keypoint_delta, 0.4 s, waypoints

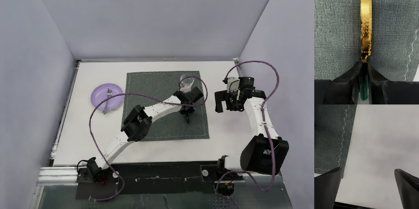R 363 806 464, -11 87 47, 98 1 21, 91. L 182 934 504, 18 87 46, 97 -22 4, 11. Camera 953, 1 86 51, 100 -1 0

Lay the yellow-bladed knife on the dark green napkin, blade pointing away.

R499500500501501499501501499 L500497500519496500481505499
